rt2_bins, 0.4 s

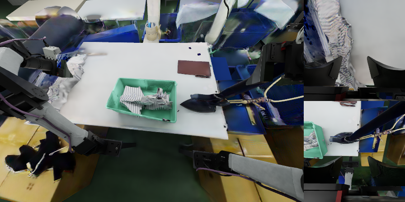R 280 -345 294, 44 0 -90, 3 -100 2, 87. L 396 636 126, 57 2 -82, -14 -98 -12, 86. Camera 52 -8 567, 41 10 -91, 12 -99 -6

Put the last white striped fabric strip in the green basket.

0 128 128 128 128 128 128 0 131 147 123 129 129 144 0
